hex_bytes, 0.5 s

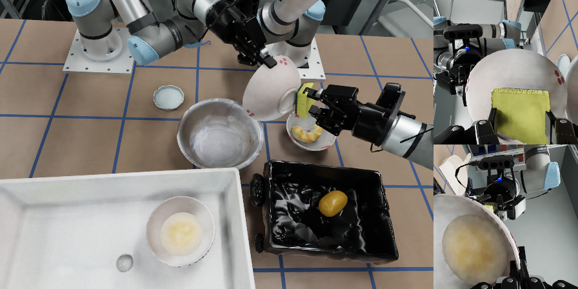R 138 419 445, 63 9 -77, -4 -99 -14, 6. L 232 479 401, -82 18 55, 19 98 -3, 47. Camera 798, 5 86 50, 100 -6 0

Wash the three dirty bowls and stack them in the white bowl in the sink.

7B67FF7FA80963F8A5FF992080D8578087D5808EB4
